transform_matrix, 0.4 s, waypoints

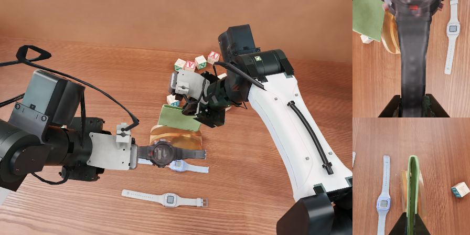R 397 -19 224, 9 60 -80, 99 -3 10, 5. L 259 117 278, 37 -38 -85, -92 -3 -38, 17. Camera 40 -17 805, 50 3 -87, 10 -99 2
right matrix: -0.033 0.995 0.094 0.397 0.803 -0.030 0.596 -0.019 0.596 0.095 -0.798 0.224; gripper: 0.005
left matrix: -0.118 -0.923 0.367 0.259 -0.926 -0.031 -0.377 0.117 0.359 -0.385 -0.850 0.278; gripper: 0.017

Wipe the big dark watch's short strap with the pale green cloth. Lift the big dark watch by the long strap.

right matrix: -0.115 0.990 0.083 0.404 0.843 0.053 0.536 -0.003 0.526 0.132 -0.840 0.209; gripper: 0.000
left matrix: -0.121 -0.921 0.370 0.259 -0.927 -0.029 -0.375 0.117 0.356 -0.388 -0.850 0.278; gripper: 0.000
